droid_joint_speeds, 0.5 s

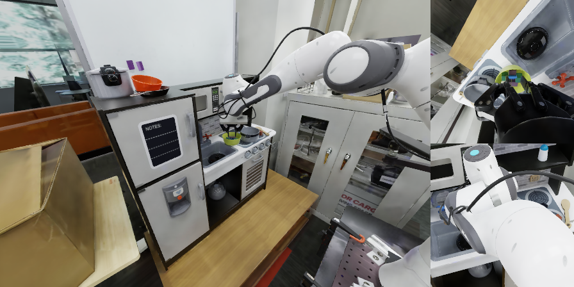R joints -20 47 15 -73 -26 128 51, 781 -161 78, 16 -18 -97, 75 66 0, 38. Camera 204 456 479, 67 -56 -48, -66 -75 -5

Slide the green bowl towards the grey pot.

[-0.01, -0.01, 0.00, -0.01, 0.00, 0.01, 0.00, 0.56]
